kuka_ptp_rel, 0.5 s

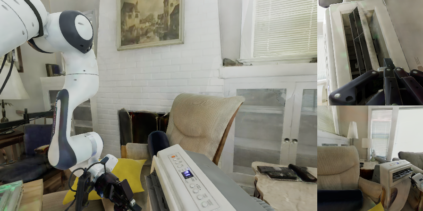R joints 40 52 -4 -132 -80 111 95, 392 -2 132, 43 -86 -29, -11 27 -96, 0. Camera 204 -437 532, 52 84 -14, 85 -53 -1

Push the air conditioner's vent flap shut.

PTP_REL {A1 -1.52, A2 2.41, A3 -2.25, A4 4.52, A5 -1.76, A6 1.62, A7 -2.48}
